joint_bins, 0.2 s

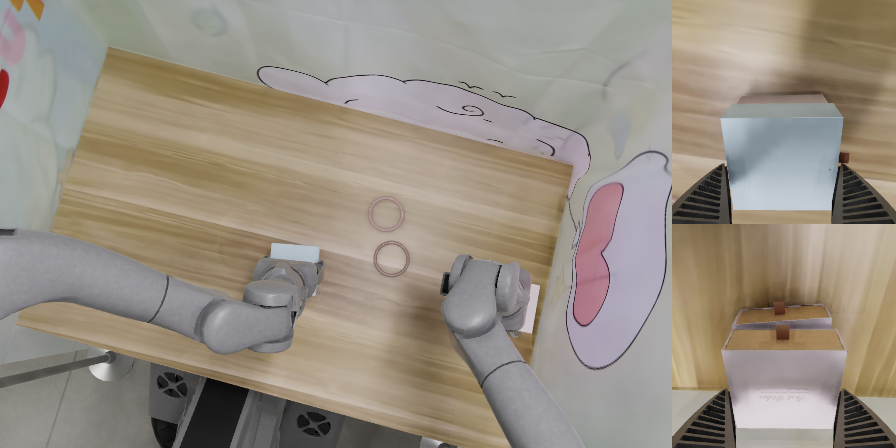R joints 41 -59 -145 -103 3 -42 60, 470 -501 80, 1 -42 -91, 100 4 -1, 92. L joints -30 3 122 -104 2 23 -61, 439 -79 77, 27 4 -96, -17 99 0, 92. Camera 388 -177 1198, 13 4 -99, 25 -97 0

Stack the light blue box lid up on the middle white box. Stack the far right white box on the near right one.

131 133 121 130 138 129 120 189 128 127 130 129 127 128 130 188
